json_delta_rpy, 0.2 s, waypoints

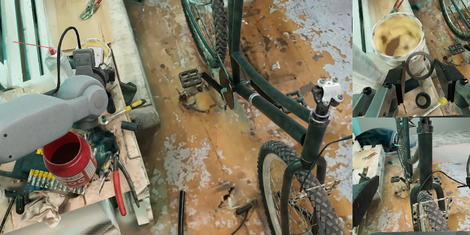R 425 -327 244, 93 26 -25, 27 -96 1, 100. L 736 293 195, 68 18 -71, 21 -98 -4, 35. Camera 181 -13 1063, 45 8 -89, 17 -99 0

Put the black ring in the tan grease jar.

{"left": {"position": {"x": 28.9, "y": 18.9, "z": 5.7}, "rotation": {"roll": -1.0, "pitch": -2.5, "yaw": 5.9}, "grip": 0.19}}
